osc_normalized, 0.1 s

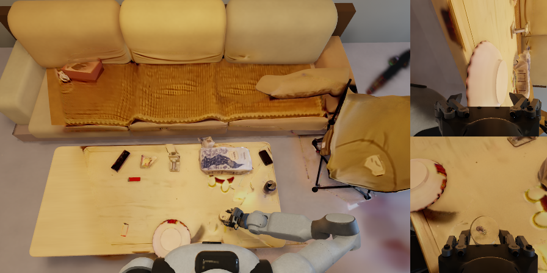R 283 -90 149, 24 44 -86, 89 -46 1, 50. L 54 263 47, 82 -40 -41, 37 -18 91, 88. Camera 66 31 1598, 44 -1 -90, 1 -100 1

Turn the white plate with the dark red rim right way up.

[0.000, 0.000, 0.000, 0.000, 0.000, 0.000, 0.12, 0.044, -0.020, -0.029, 0.000, 0.000, 0.000, -0.96]
